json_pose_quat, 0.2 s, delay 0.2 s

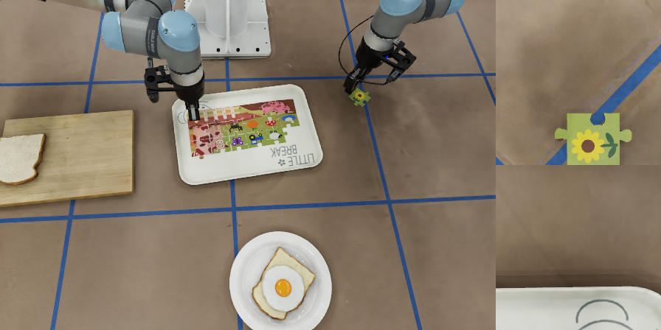R 332 -104 17, 0 0 -100, -99 -10 0, 0. L 257 362 30, -1 0 -100, 68 -73 -1, 55. Camera 852 -40 828, -41 8 -91, 8 100 5
{"right": {"position": [0.332, -0.104, 0.017], "rotation": [0.003, 0.742, -0.671, 0.000], "gripper": 0.000}, "left": {"position": [0.257, 0.362, 0.030], "rotation": [0.002, -0.930, -0.366, 0.003], "gripper": 0.055}}

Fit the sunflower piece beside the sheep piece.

{"left": {"position": [0.269, 0.371, 0.017], "rotation": [0.001, -0.930, -0.367, 0.003]}}
